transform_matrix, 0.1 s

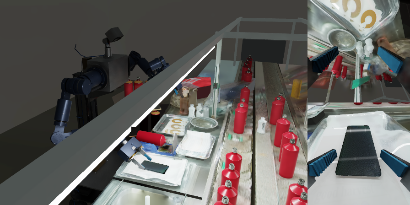R 453 -438 26, 83 -5 -56, -7 -100 -1, 89. L 477 181 247, 33 33 -88, -70 71 0, 81. Camera 950 -1677 881, -32 88 -34, 94 34 0
right matrix: 0.558 -0.072 0.826 0.453 -0.050 -0.997 -0.053 -0.438 0.828 -0.011 -0.560 0.026; gripper: 0.089
left matrix: -0.631 -0.701 0.333 0.477 -0.618 0.713 0.331 0.181 -0.469 0.003 -0.883 0.247; gripper: 0.081

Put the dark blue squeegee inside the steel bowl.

right matrix: 0.559 -0.072 0.826 0.453 -0.050 -0.997 -0.053 -0.438 0.828 -0.012 -0.561 0.030; gripper: 0.092
left matrix: -0.630 -0.701 0.333 0.477 -0.618 0.713 0.331 0.181 -0.469 0.003 -0.883 0.247
